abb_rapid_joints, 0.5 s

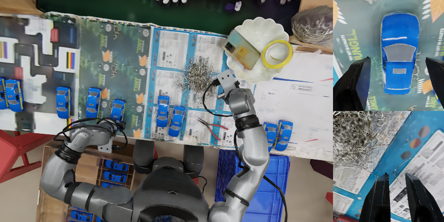R joints -80 -36 80 44 63 68 27, 317 -182 23, -1 0 -100, 56 -83 -1, 18. L joints -19 84 -24 -17 43 -65 -56, 160 225 50, -1 -1 -100, 7 100 -1, 61. Camera 363 53 804, -18 -2 -98, 12 -99 0
T_ROB_R: MoveAbsJ [-80.0,-36.2,79.8,44.2,62.8,67.9,26.5], vmax, fine, tool0;
T_ROB_R: g_MoveTo 17.6;
T_ROB_L: MoveAbsJ [-19.2,83.9,-23.8,-16.8,42.7,-64.7,-56.2], vmax, fine, tool0;
T_ROB_L: g_MoveTo 61.2;

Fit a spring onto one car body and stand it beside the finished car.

T_ROB_R: MoveAbsJ [-79.2,-35.1,80.6,45.4,62.0,66.9,27.0], vmax, fine, tool0;
T_ROB_R: g_MoveTo 17.2;
T_ROB_L: MoveAbsJ [-18.0,81.3,-24.2,-15.2,47.3,-65.0,-54.4], vmax, fine, tool0;
T_ROB_L: g_MoveTo 61.0;
